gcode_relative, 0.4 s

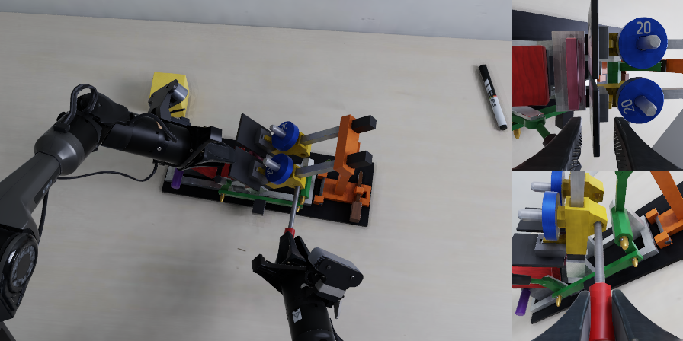R 255 -44 105, 90 22 -39, -8 -78 -62, 15. L 373 79 149, 13 -77 -63, -6 -64 77, 24. Camera -1 -14 951, 40 4 -91, 10 -99 0

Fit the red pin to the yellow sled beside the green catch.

T1 G91 G1 X3.3 Y-0.4 Z-0.3 A4.0 B-0.2 C0.0 S0.0
T2 G91 G1 X0.0 Y0.0 Z0.0 A0.0 B0.0 C0.0 S25.1
